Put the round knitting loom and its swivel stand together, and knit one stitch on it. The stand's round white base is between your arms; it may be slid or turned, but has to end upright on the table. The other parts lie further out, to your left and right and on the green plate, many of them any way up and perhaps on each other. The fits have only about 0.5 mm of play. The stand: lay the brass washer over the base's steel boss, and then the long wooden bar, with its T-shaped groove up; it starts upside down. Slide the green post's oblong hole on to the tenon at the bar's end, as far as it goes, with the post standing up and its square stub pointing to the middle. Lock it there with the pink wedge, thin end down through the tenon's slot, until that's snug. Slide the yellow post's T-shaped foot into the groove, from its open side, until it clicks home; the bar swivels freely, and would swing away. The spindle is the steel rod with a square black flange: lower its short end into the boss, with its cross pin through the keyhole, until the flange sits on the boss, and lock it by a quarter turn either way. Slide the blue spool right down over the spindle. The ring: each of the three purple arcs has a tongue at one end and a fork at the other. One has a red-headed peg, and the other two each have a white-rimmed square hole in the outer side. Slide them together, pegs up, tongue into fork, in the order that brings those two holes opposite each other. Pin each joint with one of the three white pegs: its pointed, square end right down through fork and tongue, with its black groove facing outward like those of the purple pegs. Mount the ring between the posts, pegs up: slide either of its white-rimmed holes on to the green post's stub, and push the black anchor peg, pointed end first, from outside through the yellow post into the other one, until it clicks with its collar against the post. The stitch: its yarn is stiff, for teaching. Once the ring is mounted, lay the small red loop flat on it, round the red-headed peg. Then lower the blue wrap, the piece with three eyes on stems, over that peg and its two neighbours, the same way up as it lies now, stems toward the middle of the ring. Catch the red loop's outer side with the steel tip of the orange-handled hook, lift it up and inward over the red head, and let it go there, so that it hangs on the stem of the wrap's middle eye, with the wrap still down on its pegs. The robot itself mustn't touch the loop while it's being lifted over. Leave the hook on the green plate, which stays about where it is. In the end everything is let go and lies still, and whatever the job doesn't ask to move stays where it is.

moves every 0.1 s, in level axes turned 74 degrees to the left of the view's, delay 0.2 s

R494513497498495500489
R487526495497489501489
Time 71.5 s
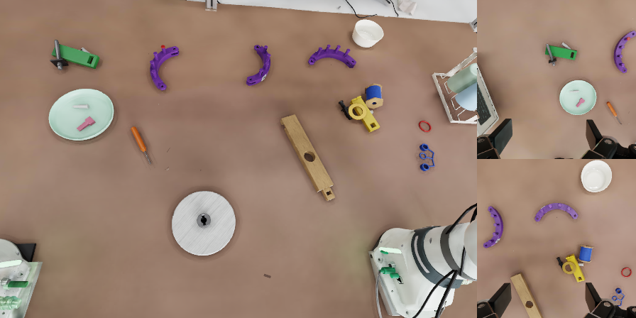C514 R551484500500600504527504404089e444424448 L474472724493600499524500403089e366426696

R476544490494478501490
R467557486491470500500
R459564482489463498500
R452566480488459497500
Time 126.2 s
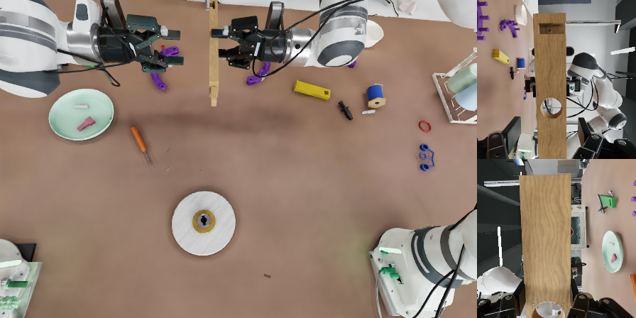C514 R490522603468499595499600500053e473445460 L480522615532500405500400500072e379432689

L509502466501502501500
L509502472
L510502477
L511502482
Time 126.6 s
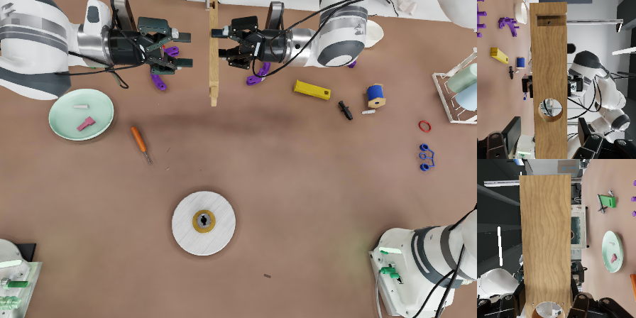C514 R490522603468499595499600500053e473445460 L481522608532501405500400499072e380433688

L510502485
L509502485
L509501486
L508501486
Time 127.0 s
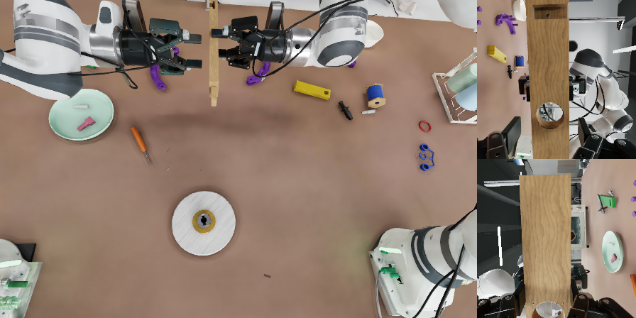C514 R490522603468499595499600500053e473445460 L482522603532501405500400499072e382434686

L508501488
L507501488
L507501487
L507501489
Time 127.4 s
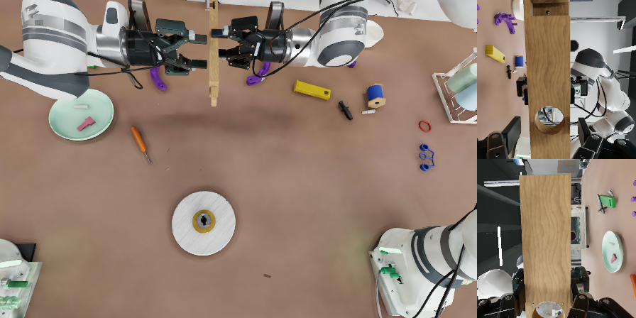C514 R491522603468499595499600500053e473445460 L484523600532501405501400499072e383435686

L506500491
L505500494
L505500495
L505501496
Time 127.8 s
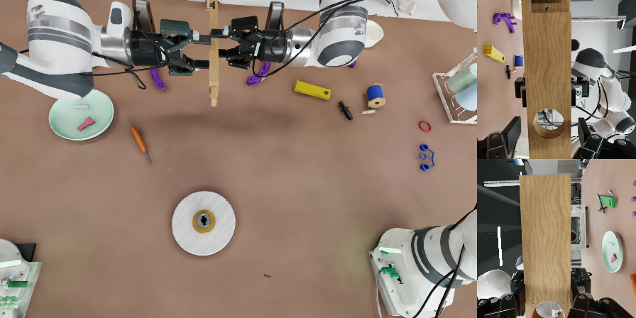C514 R491522603468499595499600500053e473445460 L484523598531501405501400499072e384435685

L504501496
L504501496
L503500497
L502500498
hold
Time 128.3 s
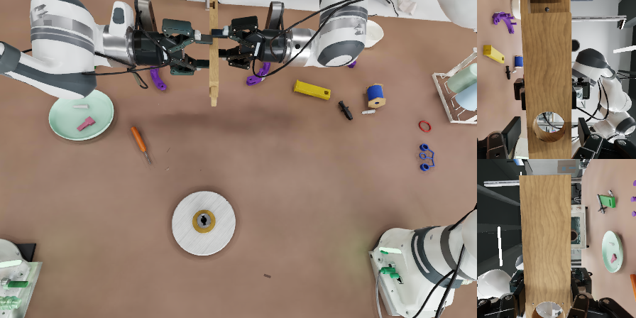C514 R491522603468499595499600500053e473445460 L485523597531501405500400499072e384436685

hold
hold
L499500502
hold
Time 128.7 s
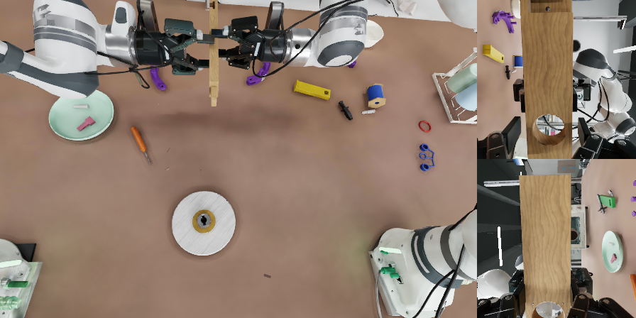C514 R490522603468499595499600500053e473445460 L485523597531501405501400499072e385436685

hold
hold
hold
L498499500
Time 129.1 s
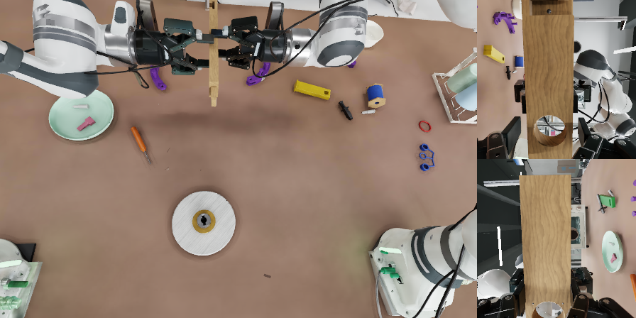C514 R490522603468500595499600500053e473445460 L486523597531501405501400499072e385436685

L499499500500500500460
L499499501500500500460
L499499501500500500460
L499499501500500500460
L498499501501500500460
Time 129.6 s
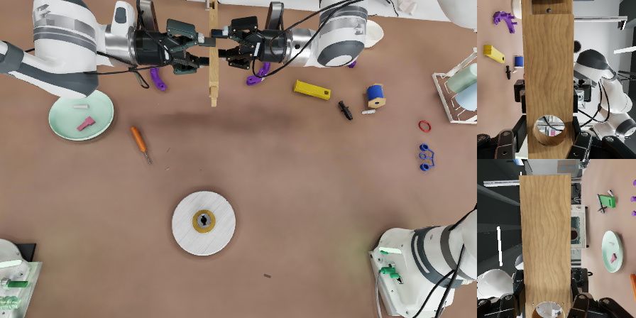C514 R490523603468500595499600500053e473445460 L486523597531501405501400499054e385436684

L498499501501500500460
L498499501501500500460
L498499501
L498499501
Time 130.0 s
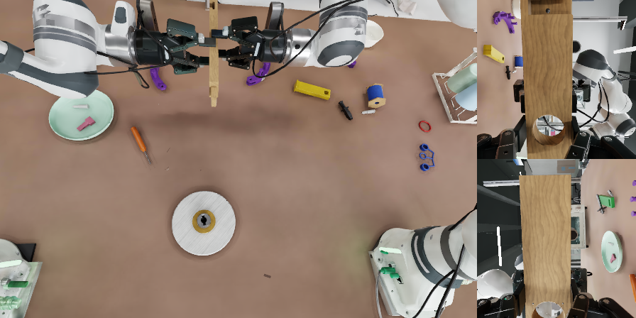C514 R491523603468500595499600500053e473445460 L486523597531501405501400499053e385436684

L498499501
L498499501
L498500500
hold
L498500500
L498501500
L498501500
L498501499
L499502499
L499502499
